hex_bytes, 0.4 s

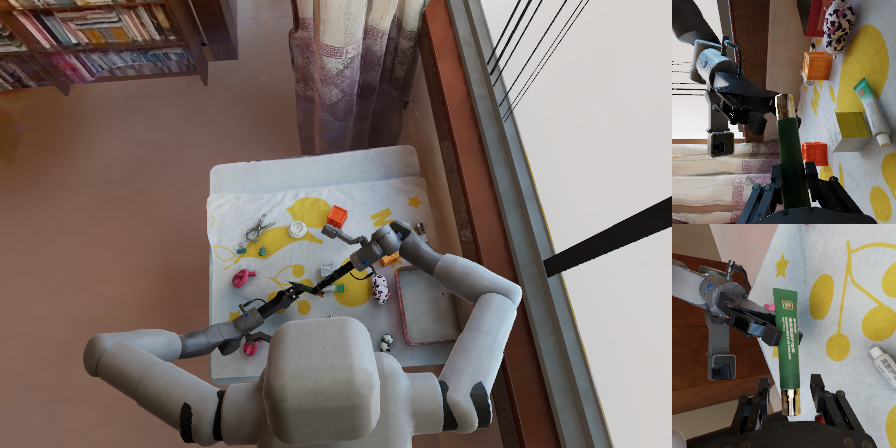R -56 1143 270, -77 50 -40, 28 82 50, 39. L -113 1158 267, 82 6 57, 1 99 -13, 23. Camera 1282, 0 92 38, 100 0 0

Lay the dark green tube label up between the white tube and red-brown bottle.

8057FB88780080080072F800800800800800800FFF
